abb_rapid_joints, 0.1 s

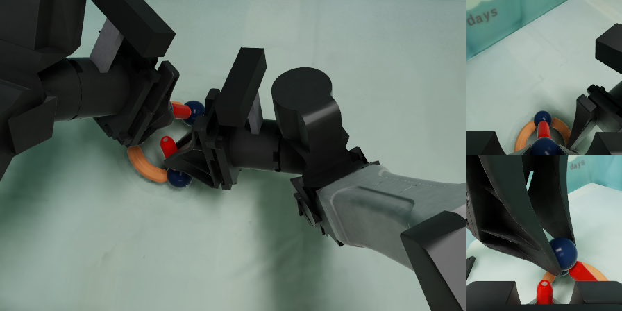R joints 31 103 33 45 -50 4, 246 72 49, 10 96 -27, 90 -21 -38, 14. L joints -14 77 48 -23 25 19, 290 96 99, 43 -55 -71, -70 -70 12, 30. Camera 85 -15 649, 28 3 -96, 9 -100 0
T_ROB_R: MoveAbsJ [31.3,103.1,33.4,44.6,-50.0,3.6], vmax, fine, tool0;
T_ROB_R: g_MoveTo 14.2;
T_ROB_L: MoveAbsJ [-14.2,77.0,48.2,-23.4,25.0,19.2], vmax, fine, tool0;
T_ROB_L: g_MoveTo 30.4;

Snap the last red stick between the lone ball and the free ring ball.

T_ROB_R: MoveAbsJ [30.9,103.0,37.0,35.4,-50.2,4.6], vmax, fine, tool0;
T_ROB_R: g_MoveTo 0.0;
T_ROB_L: MoveAbsJ [-15.1,75.9,47.5,-24.8,24.2,18.0], vmax, fine, tool0;
T_ROB_L: g_MoveTo 0.0;
